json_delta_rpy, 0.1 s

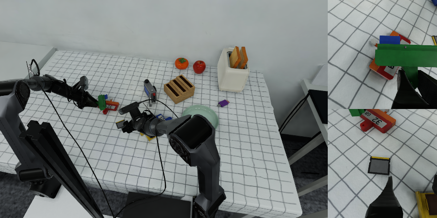R 308 41 52, 54 45 -71, 66 -75 2, 61. L 377 259 58, 21 -65 -73, -88 -45 15, 20. Camera -158 -172 766, 61 9 -78, 16 -99 1

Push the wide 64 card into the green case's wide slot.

{"right": {"position": {"x": -1.8, "y": 4.4, "z": -2.1}, "rotation": {"roll": 0.3, "pitch": -0.5, "yaw": -0.3}, "grip": 0.62}, "left": {"grip": 0.00}}
